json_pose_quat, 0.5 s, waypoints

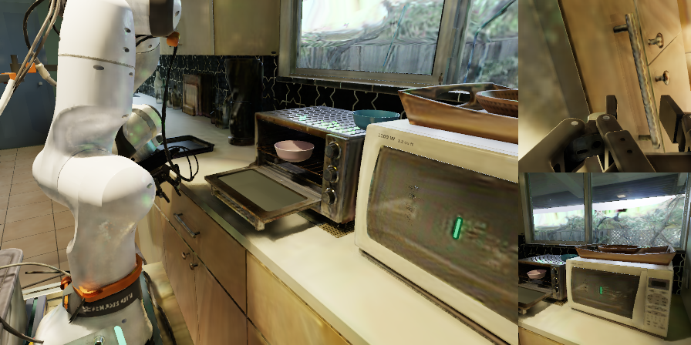R 217 453 236, 43 -3 -90, -89 15 -43, 40. Camera 20 -596 685, 42 84 -34, 90 -44 0
{"arm": {"position": [0.217, 0.453, 0.236], "rotation": [0.159, -0.634, 0.740, -0.155], "gripper": 0.040}}

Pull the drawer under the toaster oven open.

{"arm": {"position": [0.215, 0.483, 0.140], "rotation": [0.285, -0.693, 0.611, -0.256], "gripper": 0.035}}
